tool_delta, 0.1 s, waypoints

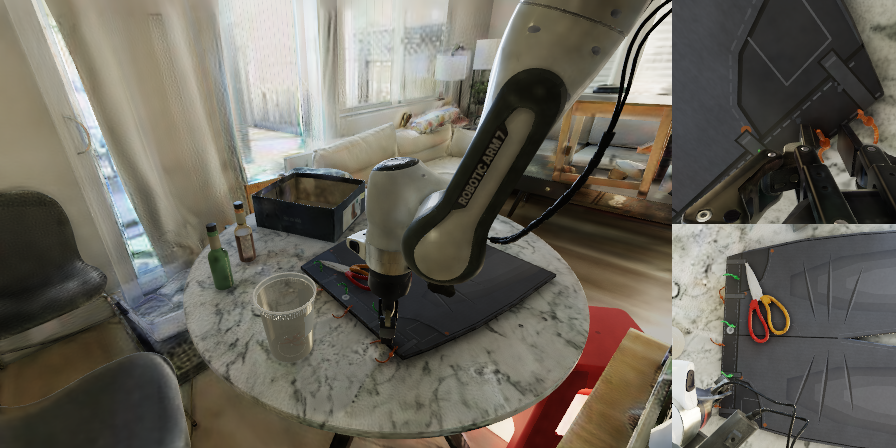R 84 486 474, 0 100 0, -16 0 -99, 24. Camera 515, -1 45 89, 100 3 0

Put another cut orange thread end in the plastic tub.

R501501498500501500476
